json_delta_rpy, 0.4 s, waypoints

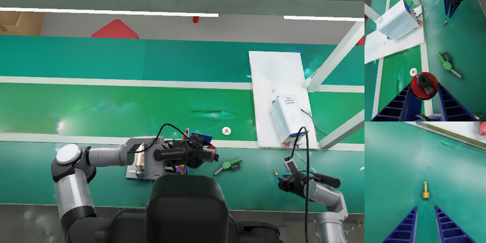R 296 -481 41, 46 20 -87, 39 -92 0, 29. L 340 -124 270, 26 -73 -63, -90 6 -44, 41. Camera 30 -11 1227, 41 0 -91, 3 -100 1

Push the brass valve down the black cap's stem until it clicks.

{"right": {"position": {"x": 15.6, "y": 6.3, "z": -26.1}, "rotation": {"roll": 0.0, "pitch": -0.2, "yaw": 0.0}, "grip": 0.27}, "left": {"position": {"x": 0.2, "y": 0.0, "z": 0.0}, "rotation": {"roll": 0.1, "pitch": -0.1, "yaw": 0.1}, "grip": 0.00}}
